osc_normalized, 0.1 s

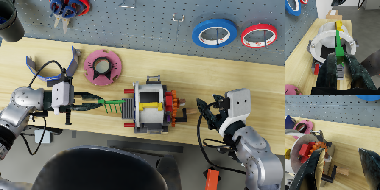R 262 -162 189, 69 47 -54, 39 -88 -28, 45. L 219 106 190, 16 -95 -27, -99 -16 -2, 10. Camera 105 -19 811, 23 3 -97, 14 -99 0

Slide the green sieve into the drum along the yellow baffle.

[-0.008, 0.009, -0.018, -0.178, -0.091, 0.072, -0.13, -0.012, -0.036, -0.059, 0.004, 0.006, -0.005, 1.00]
